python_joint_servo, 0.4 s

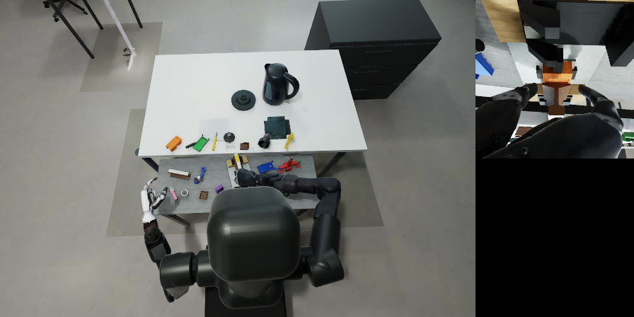R joints -55 -33 85 1 -75 -5 -4, 420 8 -19, 60 15 -78, -25 97 0, 47, tips 0 94 169, -4 161 182, -10 98 117, -31 99 119, -48 100 120. L joints 11 18 29 -18 -10 -6 -10, 331 376 161, 71 -70 1, 64 65 42, 51, tips -8 103 160, -6 176 167, 8 110 110, 33 113 109, 41 114 111. Camera 40 24 1092, 40 1 -92, -2 -100 -2
right.servo_j([-0.959, -0.579, 1.478, 0.010, -1.311, -0.095, -0.061])
right.gripper.move(0.047)
right.move_thumb(0.000, 0.094, 0.169)
right.move_index(-0.004, 0.161, 0.182)
right.move_middle(-0.010, 0.098, 0.117)
right.move_ring(-0.031, 0.099, 0.119)
right.move_little(-0.048, 0.100, 0.120)
left.servo_j([0.195, 0.309, 0.500, -0.306, -0.181, -0.111, -0.166])
left.gripper.move(0.051)
left.move_thumb(-0.008, 0.103, 0.160)
left.move_index(-0.006, 0.176, 0.167)
left.move_middle(0.008, 0.110, 0.110)
left.move_ring(0.033, 0.113, 0.109)
left.move_little(0.041, 0.114, 0.111)

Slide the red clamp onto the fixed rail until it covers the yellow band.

right.servo_j([-0.953, -0.693, 1.470, -0.078, -1.308, -0.084, -0.064])
right.gripper.move(0.054)
left.gripper.move(0.049)
